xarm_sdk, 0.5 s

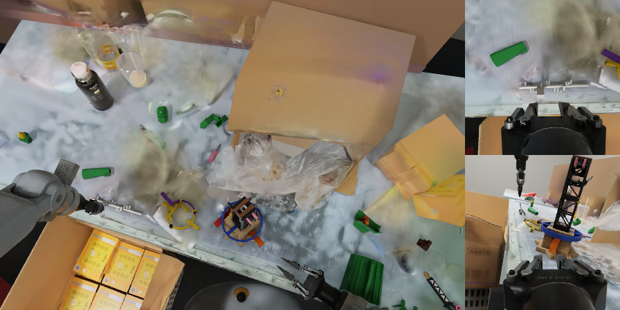R 213 -109 59, 59 78 -19, 80 -55 23, 23. L 390 423 108, 11 -7 -99, -35 -94 3, 36. Camera 151 36 1158, 34 -1 -94, -4 -100 0
right.set_servo_cartesian([212.6, -109.1, 58.5, 129.6, -72.5, 104.8])
right.set_gripper_position(193)
left.set_servo_cartesian([389.9, 423.2, 107.9, 178.5, -7.4, -20.0])
left.set_gripper_position(301)

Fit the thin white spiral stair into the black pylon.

right.set_servo_cartesian([212.4, -109.1, 58.4, 129.8, -72.5, 104.6])
right.set_gripper_position(197)
left.set_servo_cartesian([388.6, 439.4, 107.8, 180.0, -5.7, -19.5])
left.set_gripper_position(304)
